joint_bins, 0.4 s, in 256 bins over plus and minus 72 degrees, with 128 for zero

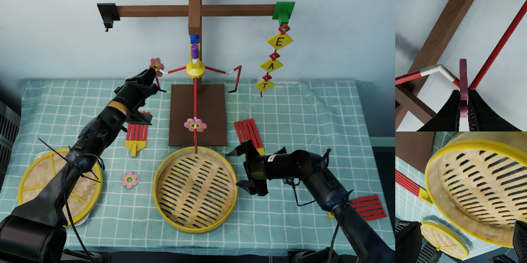R joints 17 73 -48 39 50 60, 239 -103 186, 21 58 -79, -84 -31 -45, 77. L joints -13 90 -62 43 -19 106, 465 124 301, 88 -45 -18, 30 79 -53, 6. Camera 0 -10 949, 41 1 -91, 0 -100 -1

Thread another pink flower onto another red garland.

128 128 128 128 128 128 199 130 128 125 154 126 130 0
